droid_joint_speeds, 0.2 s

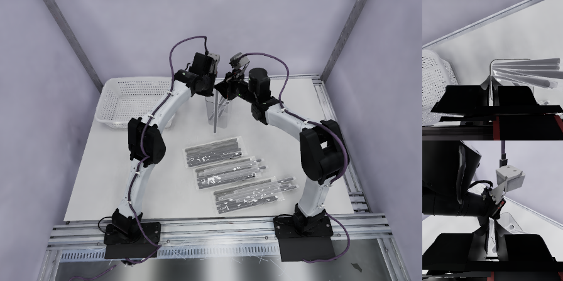R joints 23 104 74 21 -23 6, 477 -28 256, 69 71 -11, 70 -70 -16, 9. L joints -31 137 137 -45 -6 -6, 530 10 170, 66 -26 -70, -37 -93 0, 2. Camera -186 -9 937, 52 2 -85, -3 -100 -4

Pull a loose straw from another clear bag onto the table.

[0.00, -0.01, -0.01, -0.01, 0.01, 0.01, 1.00, 0.00, 0.01, 0.02, -0.01, 0.00, 0.00, 1.00]
